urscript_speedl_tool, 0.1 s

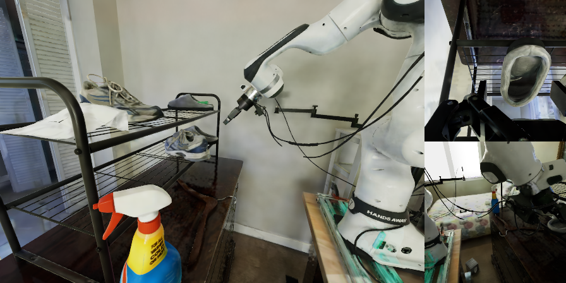R 81 136 858, -62 77 18, -28 0 -96, 76. Camera 405, 1 28 96, 100 -4 0

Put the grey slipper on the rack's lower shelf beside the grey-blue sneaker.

halt
